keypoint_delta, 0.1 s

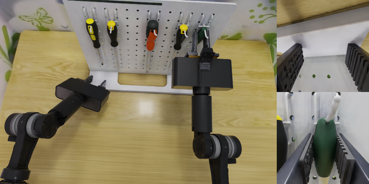R 174 425 285, 4 -14 99, 100 0 -4, 22. L -137 642 235, 23 72 65, -94 0 33, 47. Camera 669, 2 96 29, 100 -2 0

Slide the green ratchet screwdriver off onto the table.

R500497496523501498478501500 L499504498504501497495501500
